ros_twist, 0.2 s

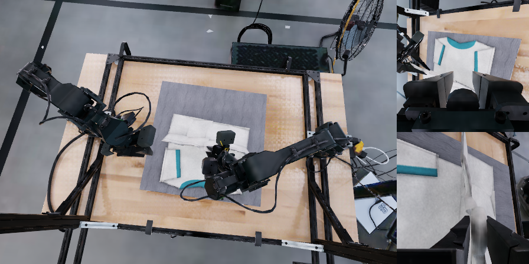R -99 -8 241, 54 54 -65, 78 -3 62, 12. L -145 180 308, -19 -56 -80, -11 83 -55, 27. Camera -305 20 1022, 32 2 -95, 9 -100 1

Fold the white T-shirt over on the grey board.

right_twist: {linear: {x: -0.047, y: 0.003, z: -0.038}, angular: {x: 0.00, y: -0.06, z: 0.00}}
right_gripper: {position: 0.000}
left_twist: {linear: {x: 0.000, y: 0.000, z: 0.000}, angular: {x: 0.00, y: 0.00, z: 0.00}}
left_gripper: {position: 0.028}
